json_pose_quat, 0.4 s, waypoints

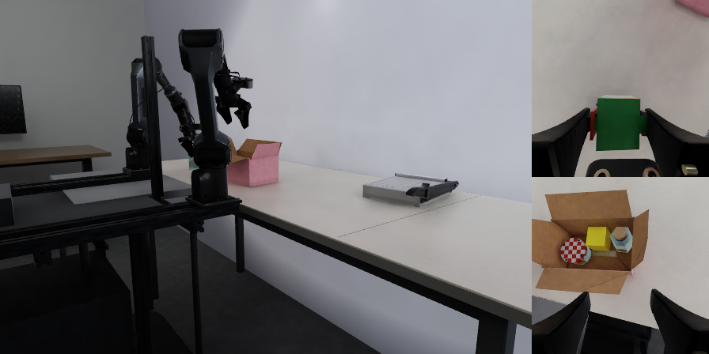R 185 -129 232, 45 23 -86, 21 -97 -15, 72. L 266 352 77, 16 -30 -94, -88 -48 0, 63. Camera -471 -1174 271, 58 79 -18, 80 -60 -1
{"right": {"position": [0.185, -0.129, 0.232], "rotation": [0.101, -0.961, -0.082, -0.244], "gripper": 0.072}, "left": {"position": [0.266, 0.352, 0.077], "rotation": [0.088, 0.848, -0.501, 0.149], "gripper": 0.063}}

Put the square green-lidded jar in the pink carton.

{"right": {"rotation": [0.101, -0.961, -0.082, -0.243]}, "left": {"position": [0.236, 0.257, 0.188], "rotation": [0.001, 0.900, -0.384, 0.206], "gripper": 0.056}}
